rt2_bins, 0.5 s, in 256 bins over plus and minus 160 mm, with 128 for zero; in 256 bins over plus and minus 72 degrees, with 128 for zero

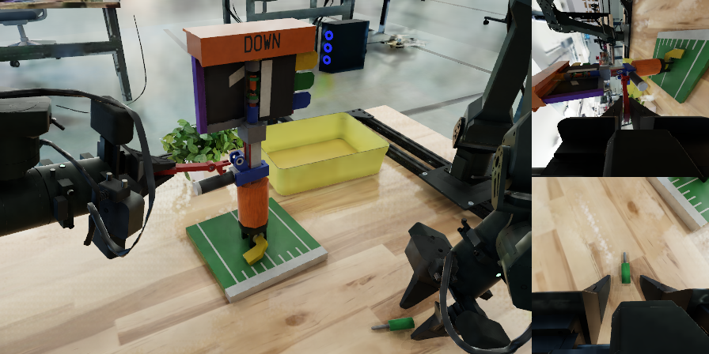R -189 -144 23, 21 46 -87, 91 -42 0, 41. L 32 96 193, 33 -92 -23, 0 25 -97, 7. Camera -391 168 452, 75 -37 -55, -45 -89 0

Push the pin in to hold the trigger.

0 130 131 124 128 128 128 122 128 128 128 128 128 128 255
